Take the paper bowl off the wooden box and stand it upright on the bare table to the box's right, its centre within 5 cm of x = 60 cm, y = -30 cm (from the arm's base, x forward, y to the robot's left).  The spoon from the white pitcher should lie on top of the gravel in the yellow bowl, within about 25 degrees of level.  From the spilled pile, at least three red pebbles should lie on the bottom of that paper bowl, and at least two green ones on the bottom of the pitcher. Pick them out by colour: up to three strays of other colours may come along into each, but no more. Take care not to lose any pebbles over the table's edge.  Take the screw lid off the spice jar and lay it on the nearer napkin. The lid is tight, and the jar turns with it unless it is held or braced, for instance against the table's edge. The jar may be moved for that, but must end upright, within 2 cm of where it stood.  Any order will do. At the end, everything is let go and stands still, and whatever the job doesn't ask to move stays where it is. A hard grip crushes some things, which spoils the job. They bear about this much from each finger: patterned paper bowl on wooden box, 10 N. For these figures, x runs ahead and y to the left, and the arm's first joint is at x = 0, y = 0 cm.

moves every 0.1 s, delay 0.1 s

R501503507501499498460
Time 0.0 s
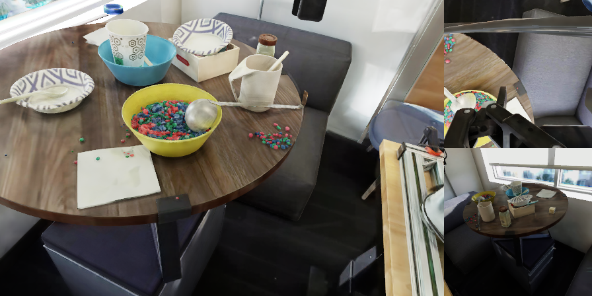C542 R525532329499596474482474405084e646458335

R501505513501497497460
R502510527503495493460
R503513539504493491460
R501514547505491489470
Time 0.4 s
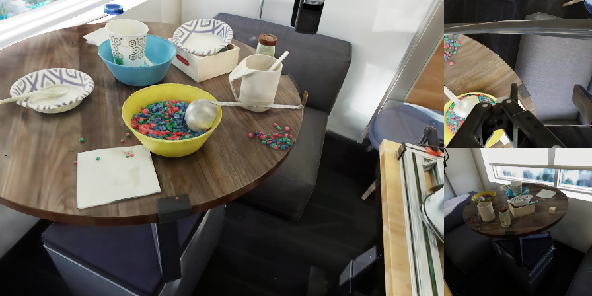C542 R527535333504597476483477404052e643458336

R499513550505490488480
R498513550505490487489
R498512550505490487500
R498512550505490487500
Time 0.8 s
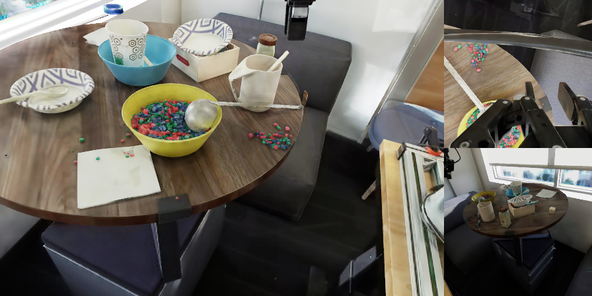C542 R528540347517597481489483402032e635458338

R498511550505490487500
R498511550505490488500
R498511550504490488500
R498511550504490487500
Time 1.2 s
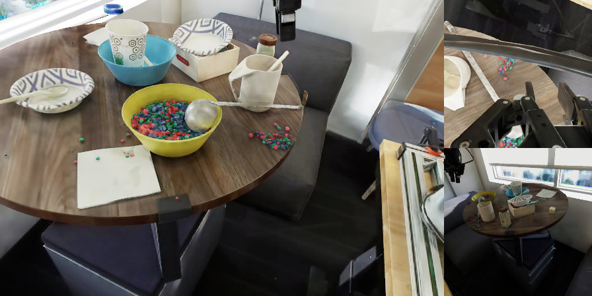C542 R529546360529595488496489401031e624458341

R499511550504490487500
R498511550505490487500
R498511550505490487500
R498510550505490487500
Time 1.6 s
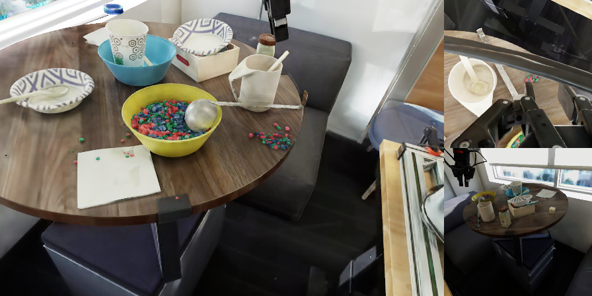C542 R530551374541591496504494400031e614460344

R498510550504490487500
R499511550504490487500
R500511546504491488500
R500508536503493491500
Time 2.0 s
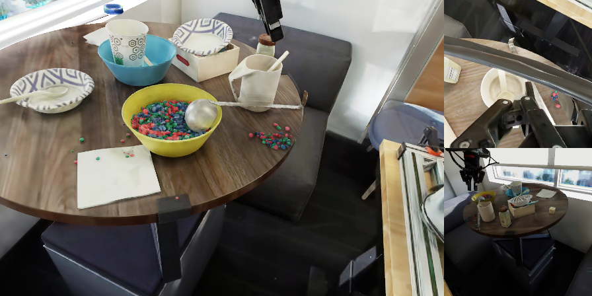C542 R531556387552585504513497401031e606463348

R502507528503493492500
R504506523502494492500
R505505520502494493500
R505504518502495494500
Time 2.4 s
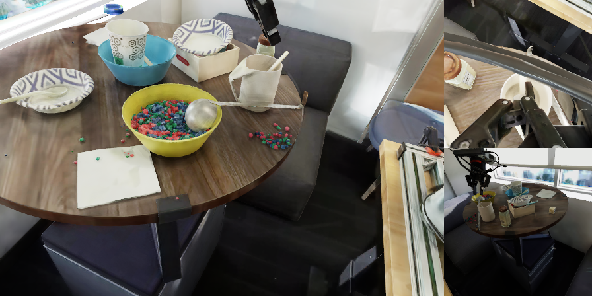C542 R532560393557581509518499402031e601465350

R504503516502496495500
R504502514502496496500
R505502512502497496500
R505502511501497496500
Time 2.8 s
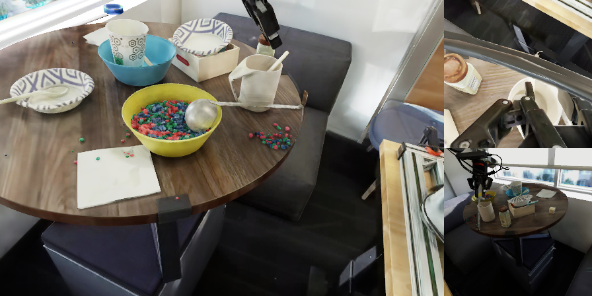C542 R534562396560579512521500402031e599466350

R506503510501497496500
R507502509501497496500
R506500508501497497500
R505498506501498498500
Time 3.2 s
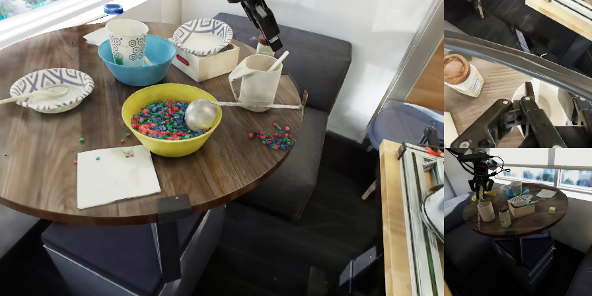C542 R534564397562577514522500402031e597467350

R504497505
R503496505
R503496505
R503496505
R503497504
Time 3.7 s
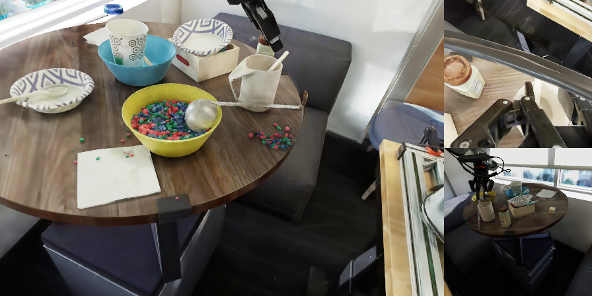C542 R535564398562577515523500403031e597467351

R502497503
R502498502
R501498501
hold
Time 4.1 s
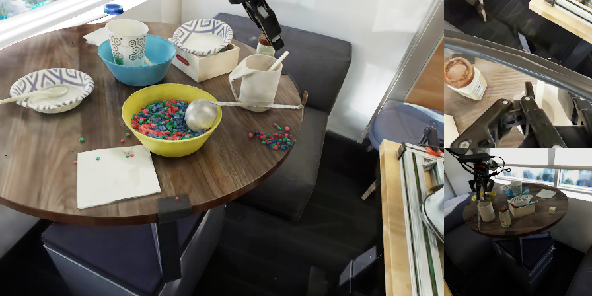C542 R535564398563576515524500403031e597467351

hold
hold
hold
hold
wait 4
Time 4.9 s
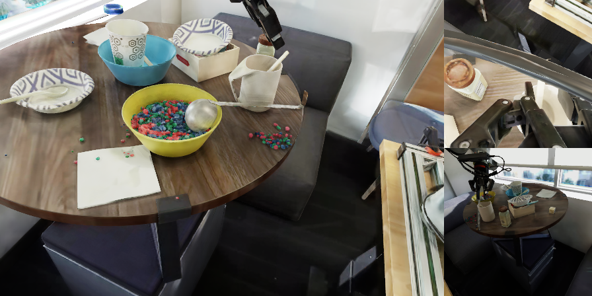C542 R535563398563576515524500403031e598467351

hold
R505507500500499500500
R510512501500498500500
R512516502500497500500
R512517502500496501500
R510516502500497502500
R506512502500497502500
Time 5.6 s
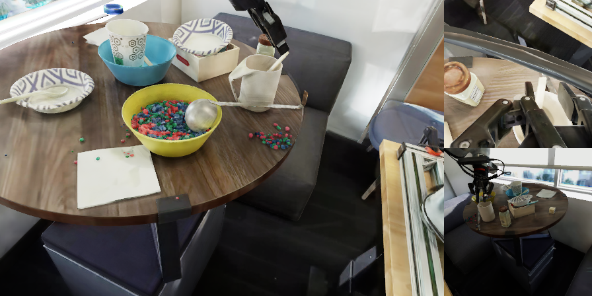C542 R539567399564575516526499403031e598467350

R505510502500498503500
R504510503501498503500
R504511503501499503500
R505511503
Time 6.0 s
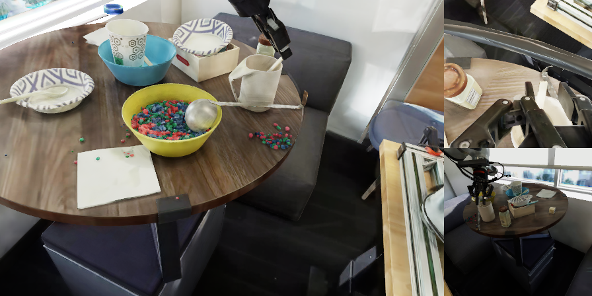C542 R541569399564575517527499404031e599466350

R504511503
R502508503
R500506502
R499505502501499503500
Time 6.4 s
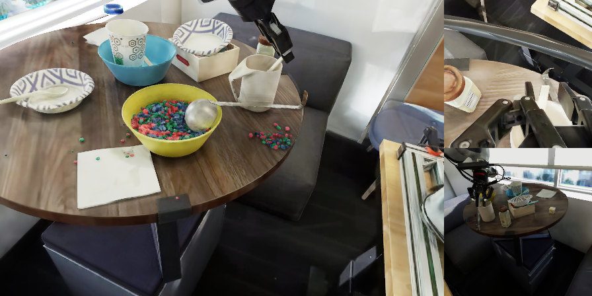C542 R542570399564575517527499404031e600466350

R499504501501499503500
R499504501
R499503501
R500502501
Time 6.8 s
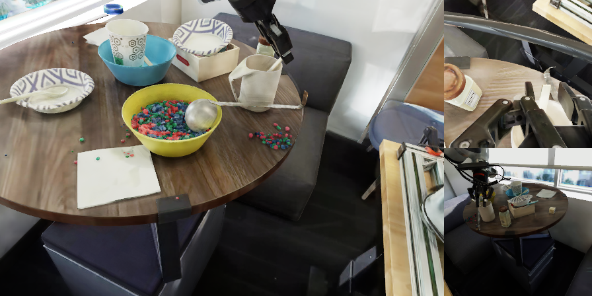C542 R542571399563576518528500404031e600466350

hold
R500501500500501500468
R499501500500501500468
R499500500500501500471
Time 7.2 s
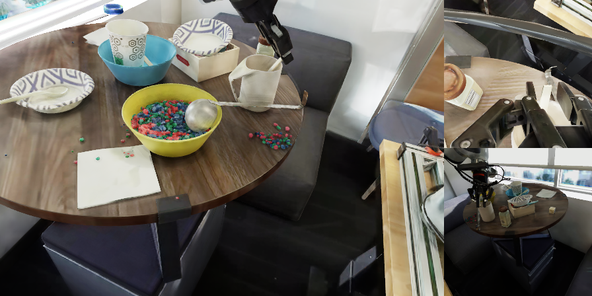C542 R542571400562576518528500404019e601465350

R499500500500501500481
R499500499500501500491
R499500499500501500491
R499500499500501500491
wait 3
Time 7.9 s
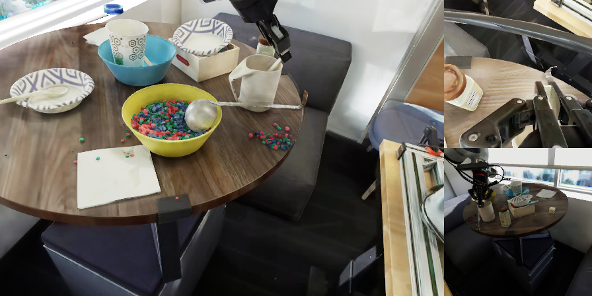C542 R542571400562576518527500404009e601465350

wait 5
R499493499
R500487500
R501473500
R504461499
R506452499
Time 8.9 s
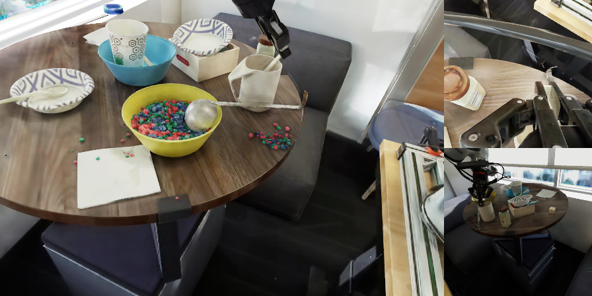C542 R542567400562577518526501403009e602465350

R508448499
R506450498497497500491
R503453497497496500491
R494464493494492503491
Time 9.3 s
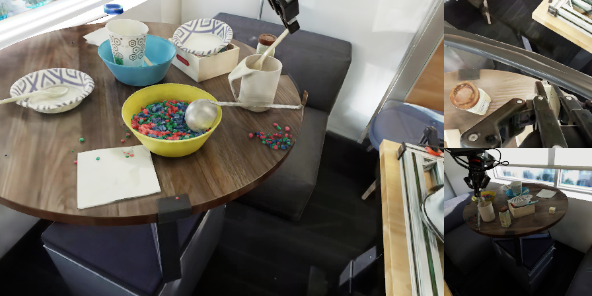C542 R542555401561577518525502403009e606463348

R485474489492489505491
R475488483489486508491
R467499479488483510491
R461507478487481512491
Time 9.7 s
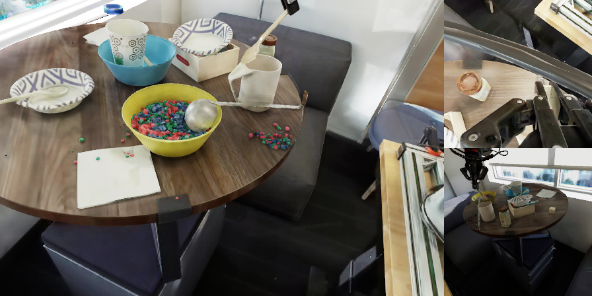C542 R537547398553583517535497406009e610462347

R459510478487480512491
R459512478486480513491
R459513478486480513491
R460516479486480513491
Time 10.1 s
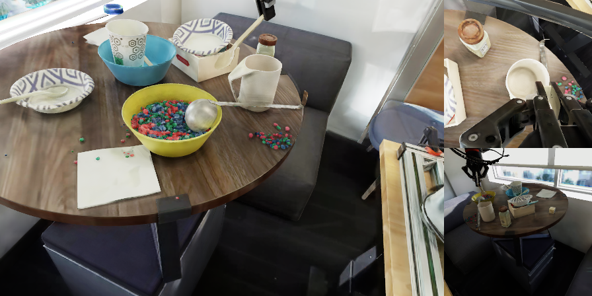C542 R524550392538591514551492415009e610462346

R461519479487480513491
R462524479487480513491
R463528479487479513491
R465532480487479513491
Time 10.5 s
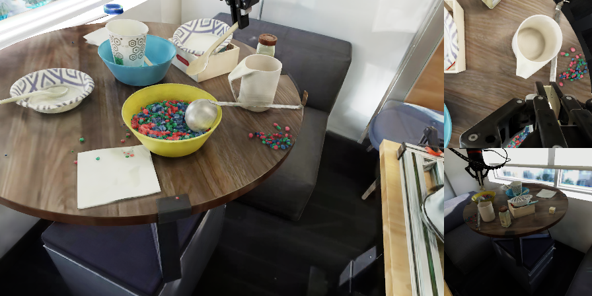C542 R512554386522597508567490426009e609462347

R467535481487479513491
R469537482487480513491
R470538483487480514491
R471539485487480514491
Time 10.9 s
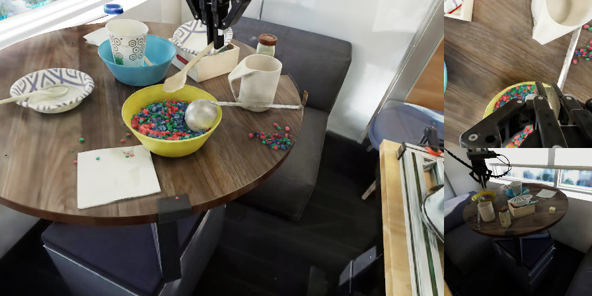C542 R502563381508600498580492440009e606463348

R472539486487480514491
R476539487489482512491
R480538489491484510491
R485531491494487507491
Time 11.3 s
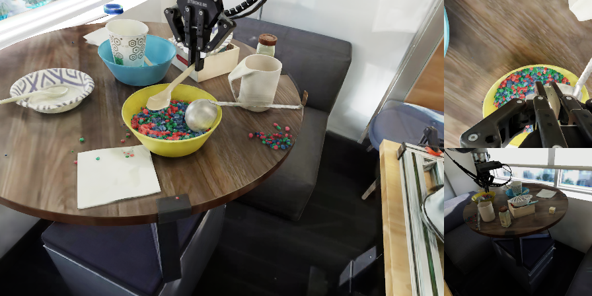C542 R494574377497599486589497454009e602465349

R490528493496491505491
R493524494498493504491
R496522494498495503491
R497520495499495503491
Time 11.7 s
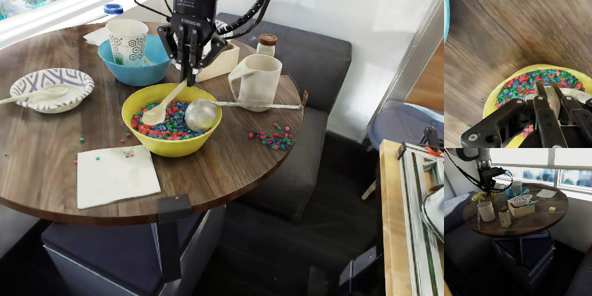C542 R492580376494598484591498458009e599466351

R498517495499496502491
R499516496499496502491
R499515496499496502491
R500516496499496502491
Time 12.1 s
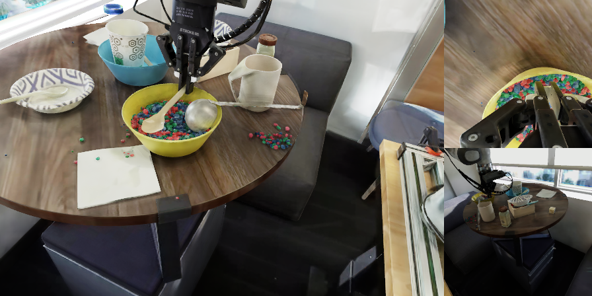C542 R491583376494598483591499459009e597467351

R500515496499496501491
R500512496499496501491
R499509496499497501491
R499507497499497502491
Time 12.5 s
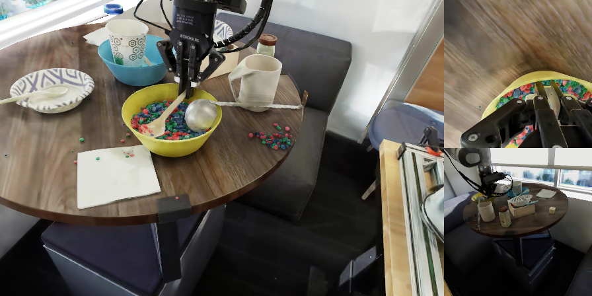C542 R491586376494598483591498459009e596468351

R499506497499497502491
R499506496499497502491
R500506496499496501491
R500506497500497501491
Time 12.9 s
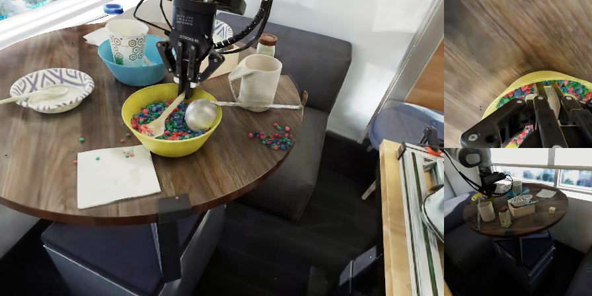C542 R491586376493598482592499460009e596468352

R500504498
R500502499
hold
hold
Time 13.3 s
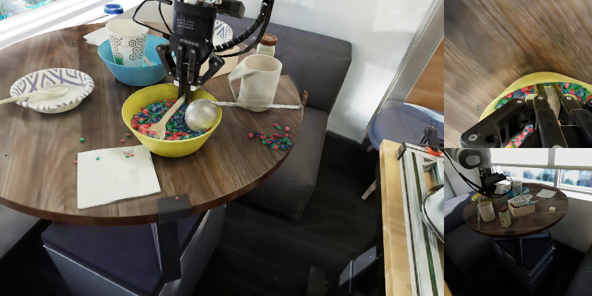C542 R491587376493598483592500462009e596468352

hold
R500500499500500500514
R500500499500500500511
R500500499500500500511
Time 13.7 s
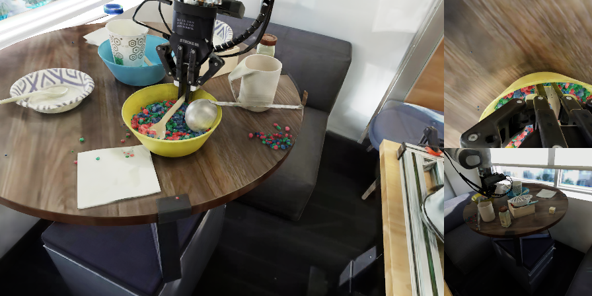C542 R491587375493598483593500462017e596468352

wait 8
R502493500
R502487500500502499500
R505476499500507499500
R508467499501511498500
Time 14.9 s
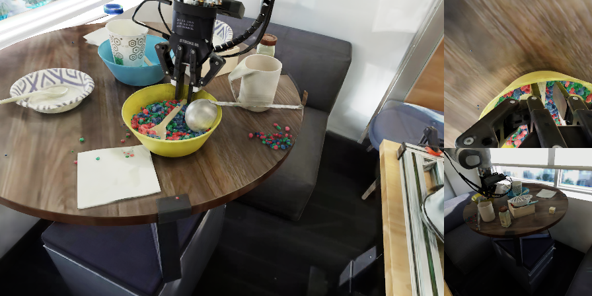C542 R491586375492598483592500461020e597467351

R515464497501517497500
R522465495502522495500
R530473494502524494500
R536481493503525493500
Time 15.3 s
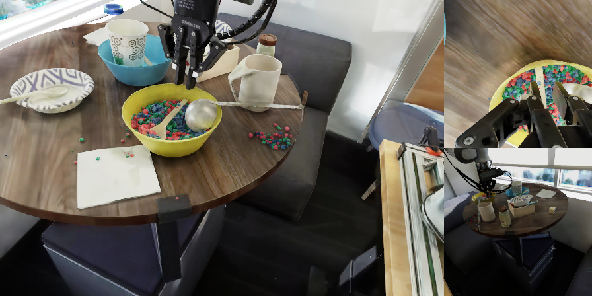C542 R492577375490598484583500444020e602465350

R541488492504526492500
R544493493504526492500
R544495493504526493500
R544496494505526494500
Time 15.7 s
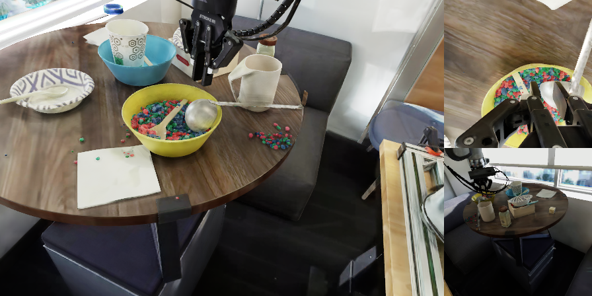C542 R502576373493599487566495425020e610462347

R542497495506527495500
R541498494506527496500
R539500494506527496500
R538502494505526496500
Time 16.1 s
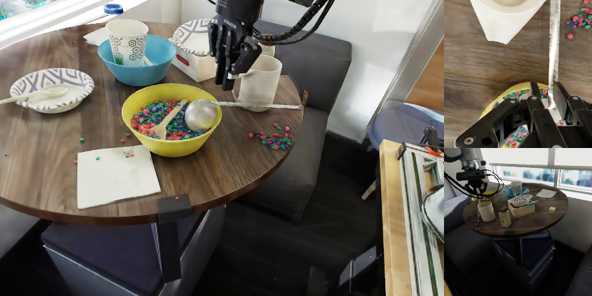C542 R512576372495599491544494410020e618459344

R536505494505526496500
R533506494506525496500
R526504496505519497500
R522504497505516498500
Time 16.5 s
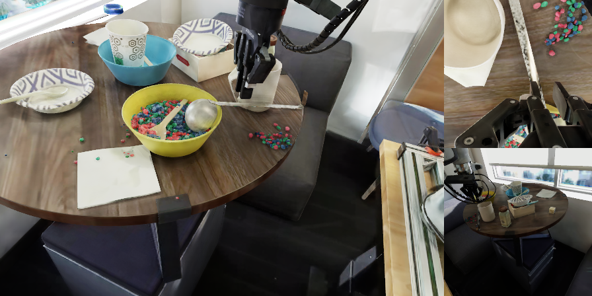C542 R520579370497600494521495402020e623458342

R519503499505514498500
R518504501505513498500
R516503501505512498500
R514502502505510498500
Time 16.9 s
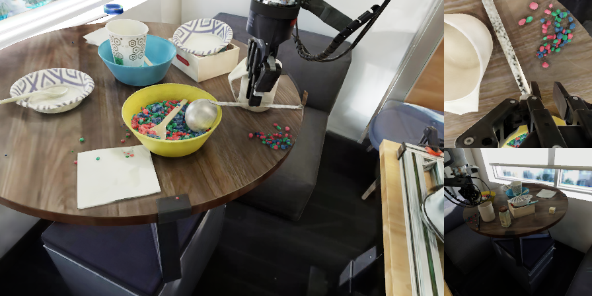C542 R525581369498600495508495400020e626458341

R513501502505509498500
R512501502505509498500
R512501502504509498500
R510500503504507499500
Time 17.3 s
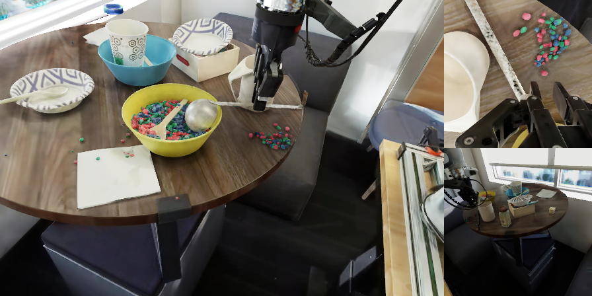C542 R527583368500600496500496400020e627458340

R508498504504505499500
R506497504504503499500
R505496504504502500500
R505496503504501500500
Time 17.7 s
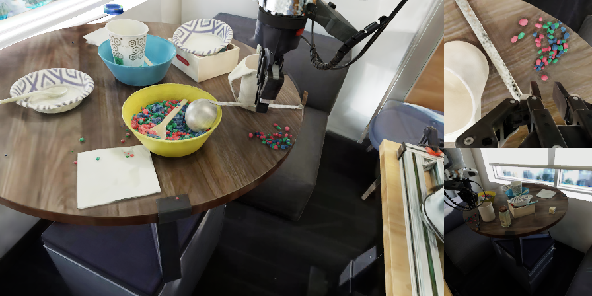C542 R528584369500600496497496400020e627458340

R505496503504501499500
R504496502503501499500
R503497501
R502498501
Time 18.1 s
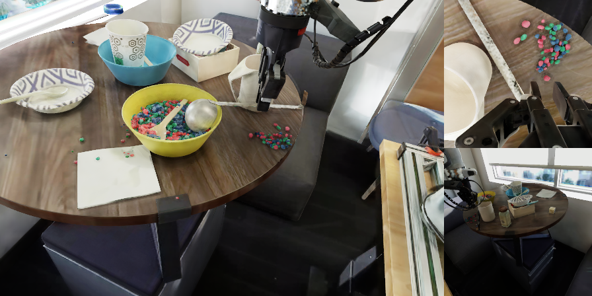C542 R529583369500600499496499400020e628458339

hold
hold
hold
hold
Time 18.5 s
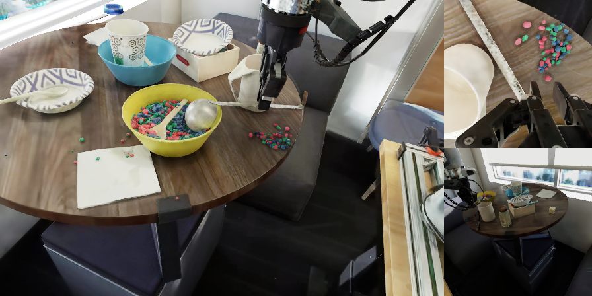C542 R529582370500600500496500400020e629458339

hold
hold
hold
hold
hold
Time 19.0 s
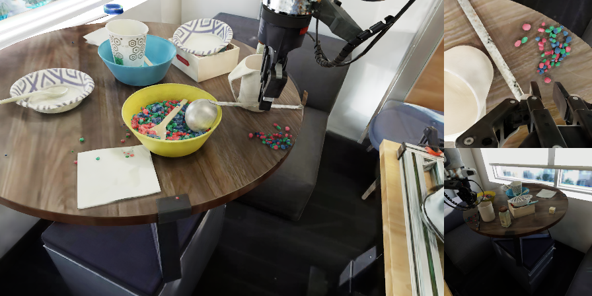C542 R529583369501600500496500400020e629458339

hold
R498500496500496500500
R498500493500492500500
R498503487500485500500
R498507482500479500500
R498513480500476500500
R499520480500474501500
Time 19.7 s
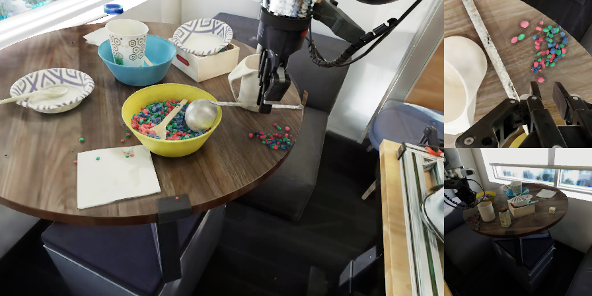C542 R529583365501600500511500401020e628458339

R499525483499474501500
R497527486499475502500
R496524490499480502500
R495521492499484502500
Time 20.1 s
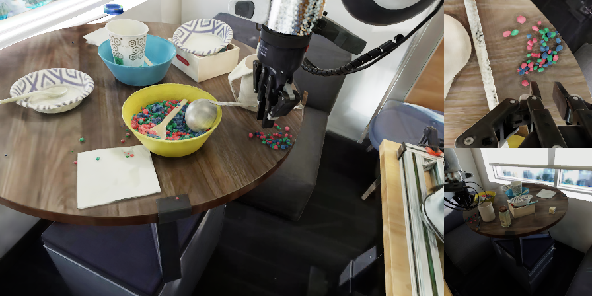C542 R530588361502600500533499406020e626458339

R495519494499488502500
R495517495500490502500
R496516496500491502500
R496514496500493503500
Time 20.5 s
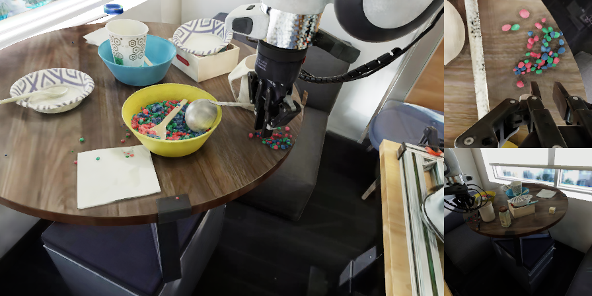C542 R530592360503600500542499409020e624458340

R496514497500494503500
R496514497500495503500
R496513498500496502500
R496511498500497502500
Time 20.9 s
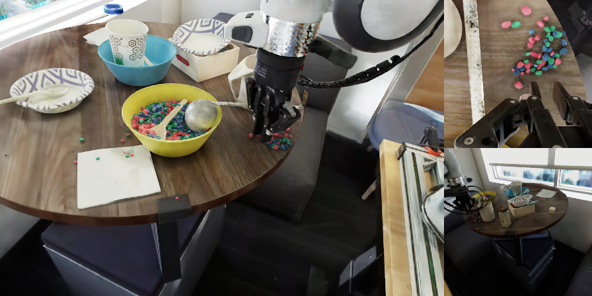C542 R529594359502600500544499410020e622458340

R496508499500497502500
R496507499500497502500
R496506499500497503500
R496505499500497503500
